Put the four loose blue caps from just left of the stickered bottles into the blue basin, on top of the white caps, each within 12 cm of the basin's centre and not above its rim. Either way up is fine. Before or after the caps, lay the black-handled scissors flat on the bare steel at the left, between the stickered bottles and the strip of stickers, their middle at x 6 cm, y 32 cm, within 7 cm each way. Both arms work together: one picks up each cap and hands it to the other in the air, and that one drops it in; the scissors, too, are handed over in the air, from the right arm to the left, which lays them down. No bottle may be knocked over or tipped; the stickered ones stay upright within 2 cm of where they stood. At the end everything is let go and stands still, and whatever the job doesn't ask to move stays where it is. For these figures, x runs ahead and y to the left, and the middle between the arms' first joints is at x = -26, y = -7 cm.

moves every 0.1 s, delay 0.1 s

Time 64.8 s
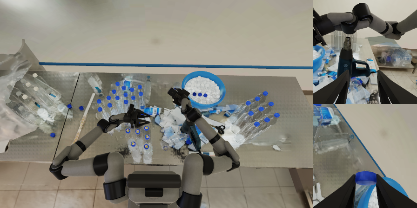C559 R531737422463543583557441556028e593727308 L493730366600496492492487401039e395714296

R530514513490505494490
R531513512491504494490
R532514511491504494490
R533514511492505494490
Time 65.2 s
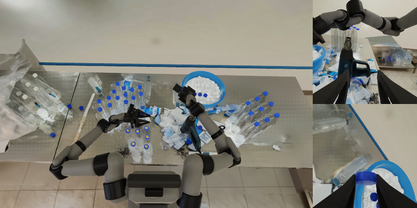C559 R543744427472557577557445561028e592722311 L493730366600496493492488401039e395714296

R533514510493505494490
R532514509493504494490
R530514508493503494490
R530513507494503494490
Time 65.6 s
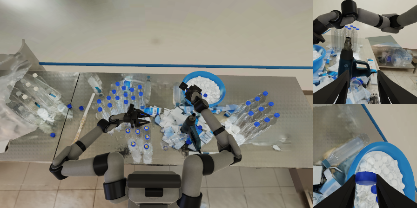C559 R557750431482567572556447564028e592718313 L493730366600496493492488401039e395714296

R531513507494502495490
R530513507494502495490 Le500495502
R531514506494503494490e495501505 Le500494502
R529514506495502495490e494502506
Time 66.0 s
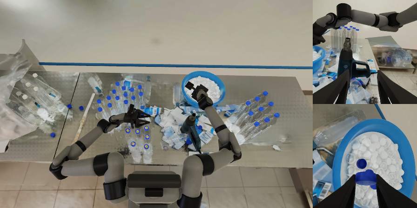C559 R570757433491575565555449566028e591715315 L494730366600496492492488401039e395713296

R528514506495502496490 L498500502
R532517504494502495490
R530514505494502494490
R528513505495502495490
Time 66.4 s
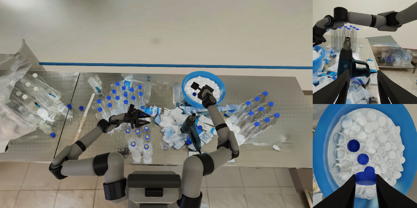C559 R585764435500581558554451568028e588715319 L494730366600496493492488401039e395712296

R528514505495502495490
R529515505494502495490
R527514504494502495490
R513506504497500498490
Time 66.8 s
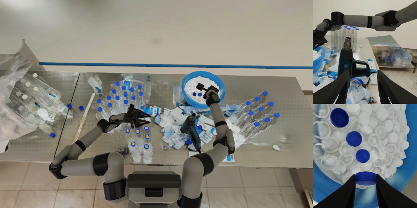C559 R596771436507585552553453570028e584715322 L494730366600496493492488401039e395712296

R508506505499499499490
R510509505499500498490
R512513503
R506511502498500499490
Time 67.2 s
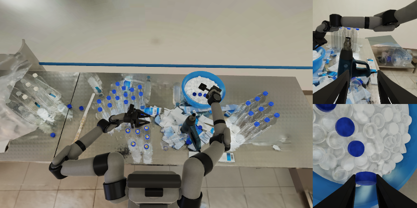C559 R601774437510586550553453571028e580715326 L494730366600496493492488401039e395712296

R502508503
R500505504
R500506503
R501507502
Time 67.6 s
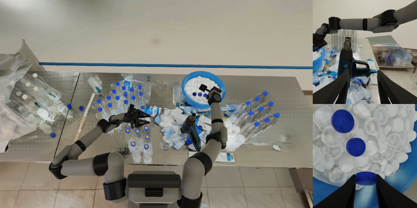C559 R603778438511587548553454571028e576715329 L494730366600496493492488401039e395712296

R501507502
R501506503
R501504503
R499501502501500500514e498504501
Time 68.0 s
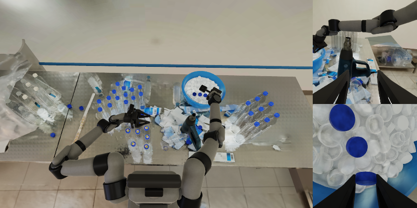C559 R604781439511587548553454572028e573716331 L494730366600496493492488401039e395712296

R498499501501499500513e501504499
R501500500500500500510
R506502497
R505502498
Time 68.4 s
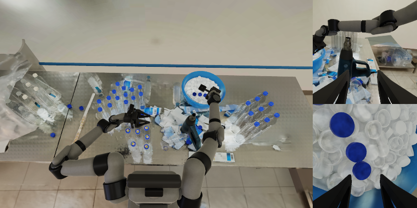C559 R603781439510587548553454571039e572716331 L494730366600496493492488401039e395712296

hold
hold
hold
hold
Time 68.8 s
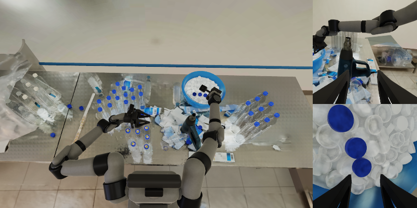C559 R604781439511587548553454571039e572716331 L494730366600496493492488401039e395712296

hold
R500486497
R499472494500500499500
R506465485499500497500
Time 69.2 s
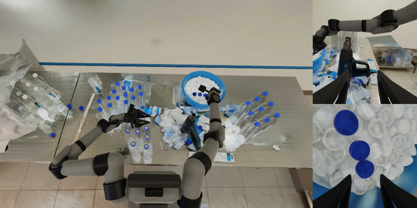C559 R600778438509587548551455573039e576714329 L494730366600496493492488401039e395712296

R514467474496502496500
R515478471494502496500
R515492469489501496512
R515501466485501496512e511491489
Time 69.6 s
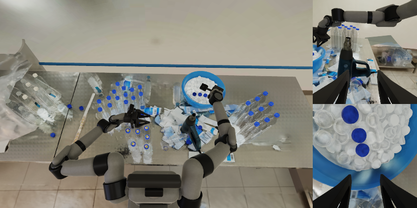C559 R603768429515590540549458577045e586708322 L494730366600496493492488401039e395712296

R515506467484501497519e508495492
R516511468485501497513
R516516467485501497519
R516517467485500497513
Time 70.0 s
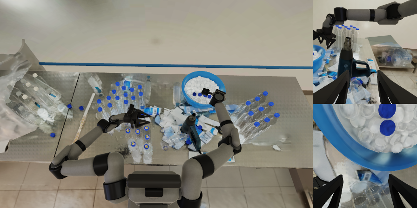C559 R607772416517596520547474584069e588705319 L494730366600496493492488401039e395712296

R516517470487500497517
R515517472488500498511
R514521471488499499506
R515524470488499500500
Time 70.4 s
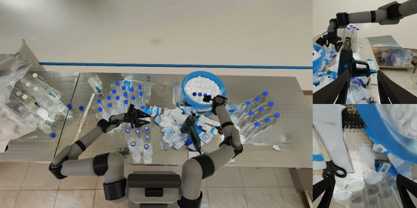C559 R611778407519598505546486588085e589705318 L494730366600496493492488401039e395712296

R515524471489499501500
R516523469491499502500
R516521467493498503500
R517518467494499504500
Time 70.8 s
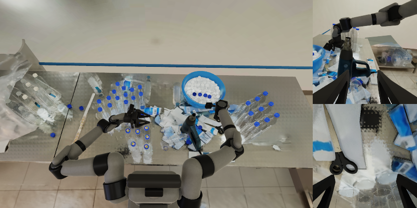C559 R616787395517598493542499591085e591706315 L494730366600496493492488401039e395712296

R513511471498499504500
R509506475501498503500
R508502479502498502500e516495477
R509502482e512497482
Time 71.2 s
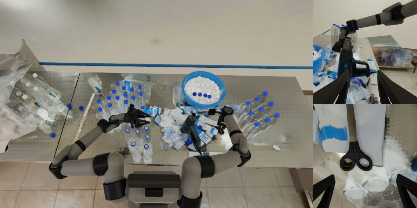C559 R619789386513599493539501592085e596704308 L494730366600496493492488401039e395712296

R506507487501500501500
R504510491
R501512493
R500511494
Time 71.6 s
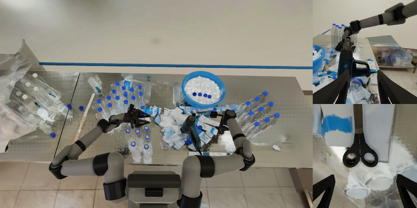C559 R621791384513599495539500592085e599704305 L494730366600496493492488401039e395712296

R500510494
R500510494500500501500
R500509494
R502506495
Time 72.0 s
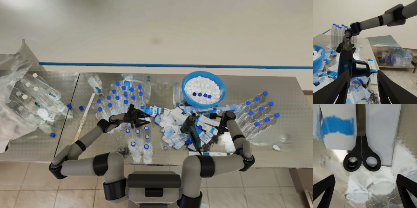C559 R621794383512599495538500592085e599705304 L494730366600496493492488401039e395712296

R502503496
R501502497
R501502497
R502502497
R502502497
R500501498
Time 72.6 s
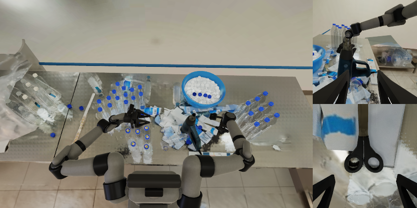C559 R621794382512599495539500592085e599705304 L494730366600496493492488401039e395712296

hold
hold
hold
hold
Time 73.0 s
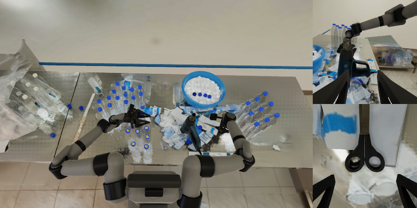C559 R621795381512599494539501592085e599706304 L494730366600496493492488401039e395712296

R501507499
R502514498
R501516498
R499514500
R498509503
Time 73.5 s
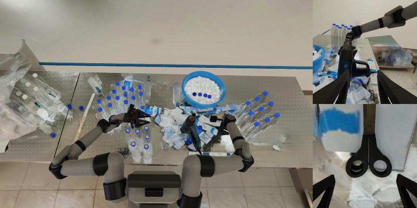C559 R622800380511599494540502592085e599708304 L494730366600496493492488401039e395712296

R500508503
R500507503
R499506503
R499504503
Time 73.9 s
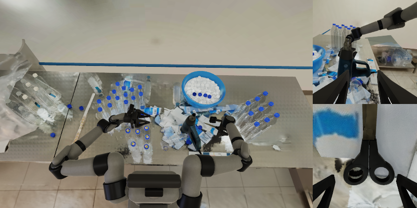C559 R622803380511599494540501592085e598710305 L494730366600496493492488401039e395712296

R500502503
R499501503501500500469
R499501502501500500469
R498501501500500500482
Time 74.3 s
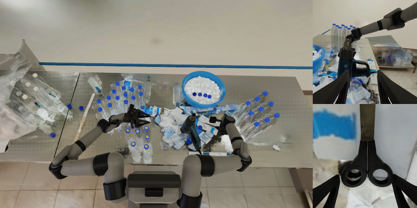C559 R623803380511599495539500592067e598710305 L494730366600496493492488401039e395712296

R500501501500500500487
R498501501500500500487
R498501501500500500487
R498490501
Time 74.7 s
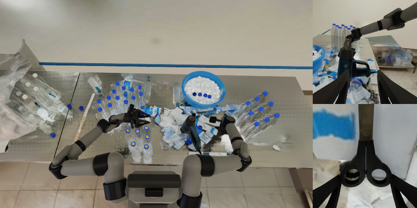C559 R623803380511599495540500592067e598710305 L494730366600496493492488401039e395712296

R499479500
R495475508497501501490
R494475517495503501490
R484478525496503502490
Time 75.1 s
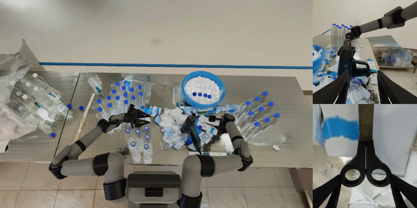C559 R621798381510599490540505592067e597709306 L494730366600496493492488401039e395712296

R474481525496502504490
R467475525496502506490
R464467525497503506490
R460461525499503508490
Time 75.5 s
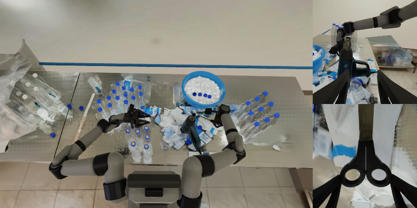C559 R610791389503598483542515589067e592709314 L494730366600496493492488401039e395712296

R456460523501502509490
R456461518502502510490
R453461515502502511490
R452460513503501511490
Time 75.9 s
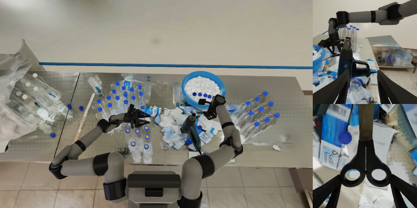C559 R593777397490598483543520588067e589705318 L494730366600496493492488401039e395712296

R453459512504501511490
R455458509504501512490
R457459507503501512490e497478501
R456459504503500513490e497476500
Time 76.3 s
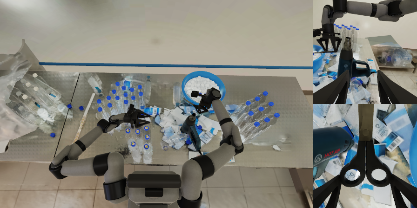C559 R573763401473595487540524588067e588701319 L494730366600496493492488401039e395712296

R457457504504500512490
R456459500504500513490
R455460498503500514490
R464469495502500513490
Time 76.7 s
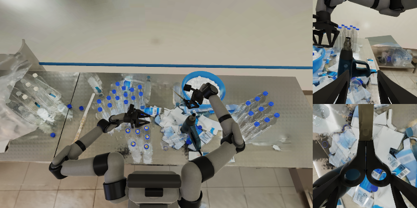C559 R553748401455589489534528589067e588695319 L494730366600496493492488401039e395712296

R470474495502499511490
R472481492502499511490e504493494
R473489490502500511490e506497493
R474492488502500511490
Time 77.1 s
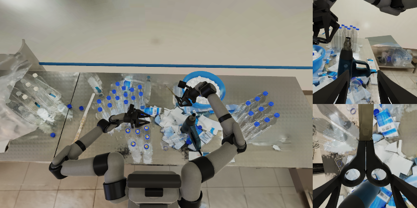C559 R538739398440580490528532591067e589695318 L494730366600496493492488401039e395712296

R472492488503500513490
R474498485503500513490
R476504482503500513490
R477504480504500513490
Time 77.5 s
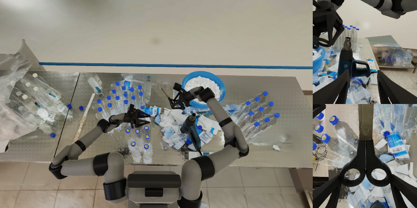C559 R525736393427568493520532593067e592699314 L494730366600496493492488401039e395712296

R479504478505500513490
R482506475506500513490
R485508474506501513490
R489510472506501512490e516512472
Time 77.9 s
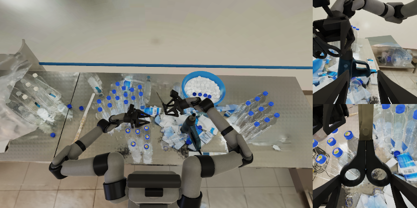C559 R513738382413550498512526596067e599705305 L494730366600496493492488401039e395712296

R491510470506501512490e515508472
R493513468506501512490
R496516468505500511490
R501511482502501506490
